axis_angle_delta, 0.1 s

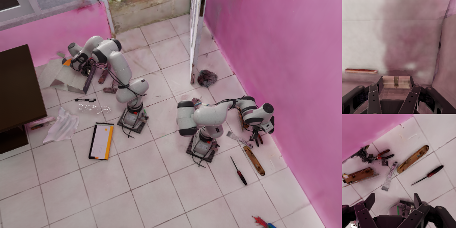R 63 -592 313, -1 0 -100, -98 -21 1, 89. L 175 847 28, 0 -19 -98, 98 19 -4, 61. Camera -909 -379 2214, 41 17 -90, 39 -92 1

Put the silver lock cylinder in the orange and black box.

right position: 0.0 0.0 0.0
left position: 0.5 0.6 -1.1; rotation: 0.36 -0.91 -0.20 2.5; gripper: 2.1
